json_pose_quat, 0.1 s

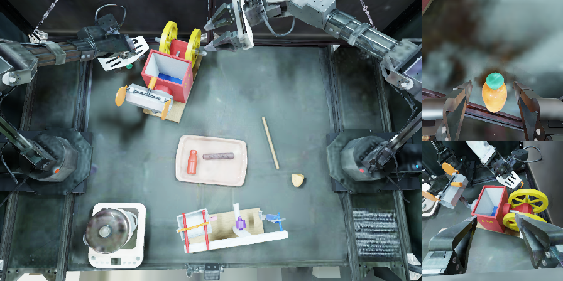R 295 14 236, -13 90 -41, 97 3 -26, 62. L 339 282 24, 34 20 -92, -52 85 -1, 54. Camera -122 33 850, 22 -4 -97, -1 -100 4
{"right": {"position": [0.295, 0.014, 0.236], "rotation": [0.459, -0.632, -0.551, -0.294], "gripper": 0.062}, "left": {"position": [0.339, 0.282, 0.024], "rotation": [0.193, -0.265, 0.944, 0.051], "gripper": 0.054}}

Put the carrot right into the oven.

{"right": {"rotation": [0.458, -0.633, -0.551, -0.294]}, "left": {"position": [0.337, 0.286, 0.018], "rotation": [0.189, -0.260, 0.945, 0.057], "gripper": 0.055}}
